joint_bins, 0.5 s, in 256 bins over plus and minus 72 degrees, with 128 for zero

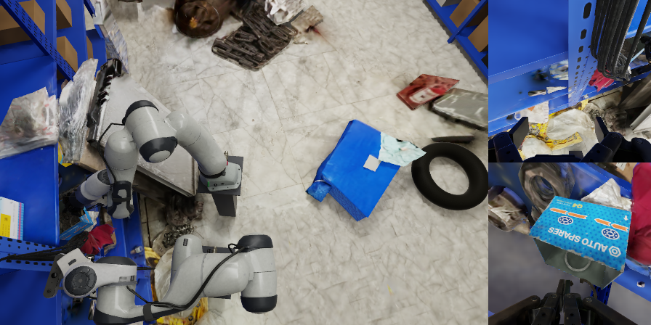R joints 37 15 -7 -141 13 209 146, 597 40 219, 73 29 -62, -60 70 -39, 4. L joints 4 -64 5 -162 1 124 7, 345 299 380, 45 -1 -89, 0 -100 2, 87. Camera -212 270 1443, 3 -39 -92, -100 -8 0

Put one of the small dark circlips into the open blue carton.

122 143 132 144 123 128 128 1 128 128 128 128 128 128 128 254
